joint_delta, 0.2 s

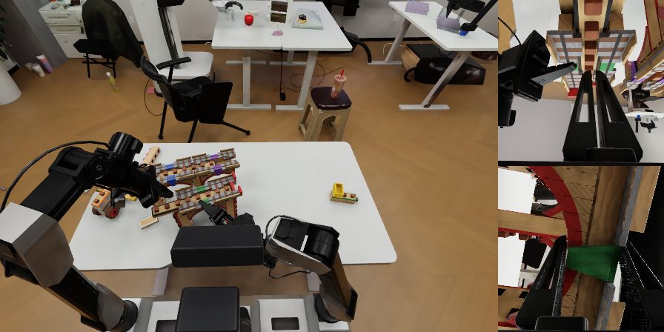R joints 61 117 -35 -81 -15 -99, 263 67 171, 67 75 -2, -10 12 99, 41. L joints -18 100 -103 72 -26 -131, 265 156 244, 15 -49 -86, 96 29 0, 3. Camera -86 -54 804, 62 -4 -78, -4 -100 1

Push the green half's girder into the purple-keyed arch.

R500500500500500500459 L482491582421507483499
